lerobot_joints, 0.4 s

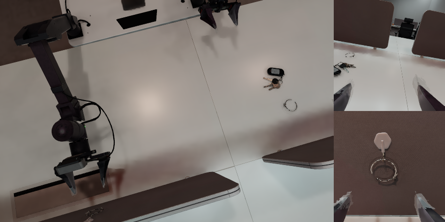R joints 0 131 98 32 1 0, 676 -301 186, 100 0 -5, 0 -100 0, 88. L joints 2 2 0 5 0 -9, 248 308 160, 100 3 -1, 3 -98 18, 88. Camera 637 -35 829, -18 5 -98, 27 96 0
{"right_j1.pos": 0.0, "right_j2.pos": 130.5, "right_j3.pos": 98.0, "right_j4.pos": 32.4, "right_j5.pos": 0.5, "right_j6.pos": -0.1, "right_grip.pos": 99, "left_j1.pos": 1.9, "left_j2.pos": 2.2, "left_j3.pos": 0.2, "left_j4.pos": 4.7, "left_j5.pos": 0.2, "left_j6.pos": -9.2, "left_grip.pos": 100}

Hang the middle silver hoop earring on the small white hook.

{"right_j1.pos": 0.0, "right_j2.pos": 129.9, "right_j3.pos": 97.9, "right_j4.pos": 32.4, "right_j5.pos": 0.7, "right_j6.pos": -0.1, "right_grip.pos": 100, "left_j1.pos": 1.9, "left_j2.pos": 2.2, "left_j3.pos": 0.2, "left_j4.pos": 4.7, "left_j5.pos": 0.2, "left_j6.pos": -9.2, "left_grip.pos": 100}
